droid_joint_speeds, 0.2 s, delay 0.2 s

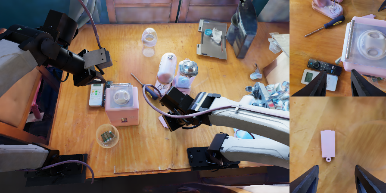R joints 51 66 32 -43 8 23, 147 -154 72, 25 10 -96, 44 -90 2, 46. L joints -23 80 74 -62 28 51, 251 107 240, 13 -56 -82, -98 -19 -2, 30. Camera -78 -3 716, 46 -6 -89, -6 -100 4

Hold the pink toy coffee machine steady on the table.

[0.00, -0.02, 0.00, 0.00, 0.00, -0.04, 0.58, -0.02, -0.02, -0.02, 0.02, -0.01, -0.02, 0.67]
